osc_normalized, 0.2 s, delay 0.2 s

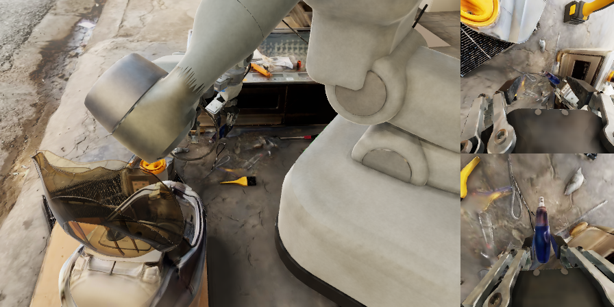R 388 -48 58, 14 7 -99, 99 1 14, 32. L 369 103 170, 31 -39 -86, 54 -68 50, 89. Camera -210 729 795, 45 -62 -65, -81 -58 0

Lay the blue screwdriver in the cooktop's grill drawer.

[-0.062, -0.052, 0.090, 0.011, 0.014, -0.136, 1.00, 0.000, 0.000, 0.000, 0.000, 0.000, 0.000, -0.78]
